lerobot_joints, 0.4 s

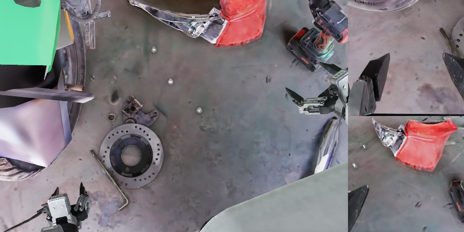R joints -119 53 44 115 31 -3 -10, 311 -325 242, 80 23 -56, 28 -96 1, 101. L joints 106 -69 -32 -99 -18 8 6, 278 290 86, 72 -11 -68, -12 -99 3, 60. Camera 117 67 1201, 21 -8 -97, -35 -94 0
{"right_j1.pos": -119.1, "right_j2.pos": 52.7, "right_j3.pos": 43.7, "right_j4.pos": 114.9, "right_j5.pos": 30.6, "right_j6.pos": -3.2, "right_j7.pos": -9.9, "right_grip.pos": 100, "left_j1.pos": 106.0, "left_j2.pos": -68.7, "left_j3.pos": -32.2, "left_j4.pos": -99.0, "left_j5.pos": -17.7, "left_j6.pos": 8.1, "left_j7.pos": 5.7, "left_grip.pos": 60}

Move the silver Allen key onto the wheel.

{"right_j1.pos": -119.1, "right_j2.pos": 52.7, "right_j3.pos": 43.7, "right_j4.pos": 114.9, "right_j5.pos": 30.6, "right_j6.pos": -3.2, "right_j7.pos": -9.9, "right_grip.pos": 100, "left_j1.pos": 104.0, "left_j2.pos": -78.7, "left_j3.pos": -25.2, "left_j4.pos": -104.8, "left_j5.pos": -17.8, "left_j6.pos": 20.6, "left_j7.pos": -10.7, "left_grip.pos": 25}
